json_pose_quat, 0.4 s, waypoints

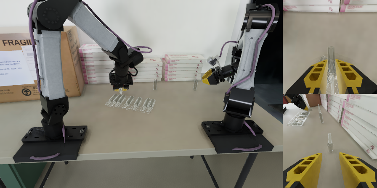R 328 -334 69, 29 82 -50, 94 -34 0, 40. L 279 105 49, 52 12 -85, 15 -99 -5, 17. Camera -454 42 411, 88 -5 -47, -5 -100 0
{"right": {"position": [0.328, -0.334, 0.069], "rotation": [0.288, -0.709, -0.497, -0.410], "gripper": 0.040}, "left": {"position": [0.279, 0.105, 0.049], "rotation": [0.043, -0.959, -0.064, -0.272], "gripper": 0.017}}

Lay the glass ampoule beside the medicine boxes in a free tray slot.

{"right": {"rotation": [0.289, -0.708, -0.497, -0.411]}, "left": {"position": [0.236, 0.092, 0.061], "rotation": [-0.013, -0.964, 0.061, -0.259], "gripper": 0.003}}
